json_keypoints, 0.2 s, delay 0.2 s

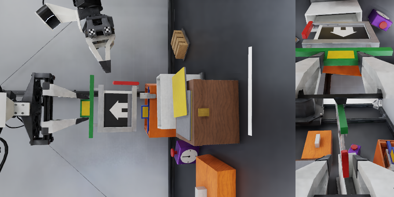R 173 -58 234, 7 98 -20, 100 -7 3, 25. L 172 36 290, 6 2 -100, -4 100 1, 40. Camera -297 11 227, 98 1 -17, -17 0 -98
{"right": {"points": [164.5, -175.3, 258.3, 150.3, -56.6, 233.2, 195.4, -59.6, 234.5]}, "left": {"points": [164.2, 33.7, 410.1, 170.6, 65.5, 290.8, 172.8, 5.8, 289.9]}}

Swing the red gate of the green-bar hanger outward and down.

{"right": {"points": [166.3, -160.0, 258.3, 146.3, -42.3, 232.9, 190.6, -42.9, 233.9]}, "left": {"points": [164.4, 49.9, 421.9, 167.4, 60.4, 302.0, 167.3, 40.4, 301.9]}}
